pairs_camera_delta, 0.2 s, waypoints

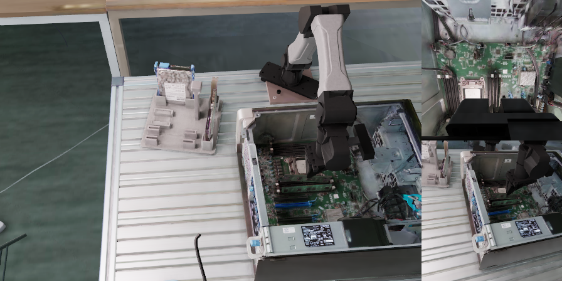R 256 88 1226, 14 60 78, 9 78 -62, 0. Camera 1119, 0 -59 -80

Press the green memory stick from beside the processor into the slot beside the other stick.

position x=+2 y=+1 z=+1 rotation rx=+0.6 ry=+0.4 rz=-0.1 grip=-1
